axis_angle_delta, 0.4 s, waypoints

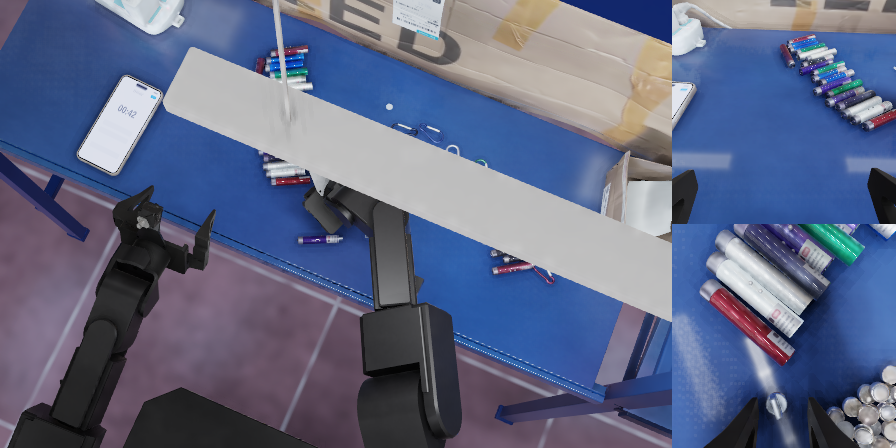R 557 53 16, 14 40 -91, 94 -35 -1, 29. L 437 234 79, 93 2 -37, 3 -100 2, 99. Camera 207 -108 1387, 22 9 -97, 40 -92 1

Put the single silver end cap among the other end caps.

right position: -0.1 0.3 0.0; rotation: -0.88 -0.46 0.14 0.7; gripper: 2.8
